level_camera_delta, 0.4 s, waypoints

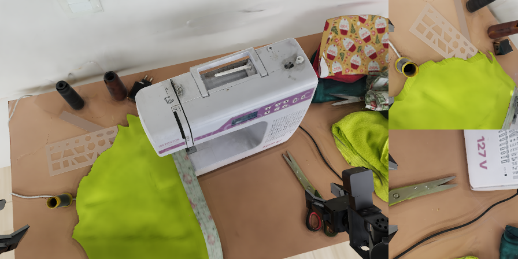R 317 742 78, -13 83 54, 97 0 24, 62. L -389 654 15, 41 76 50, 75 2 -66, 72. Camera 808, 0 95 31, 100 0 0

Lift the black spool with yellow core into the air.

R500500500500500500501 L518554503545494474494
